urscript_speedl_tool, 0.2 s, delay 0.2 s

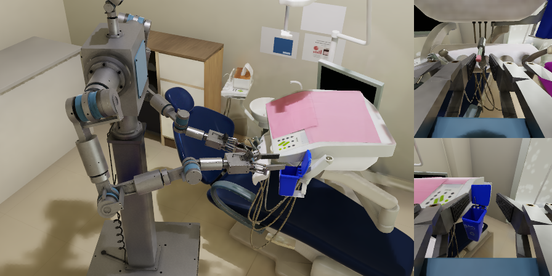R 283 992 1288, 98 10 18, 18 1 -98, 59. L 204 1201 1646, 95 25 -18, -20 4 -98, 27. Base. Camera 2172, 0 56 83, 100 0 0

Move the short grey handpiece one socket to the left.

speedl(in_tool([0.000, 0.000, 0.000, 0.00, 0.00, 0.00]), a=5) # right
rq_move(91) # right
speedl(in_tool([-0.003, 0.065, -0.122, -0.05, 0.02, -0.02]), a=5) # left
rq_move(177) # left
set_base([0.000, 0.000, 0.00])
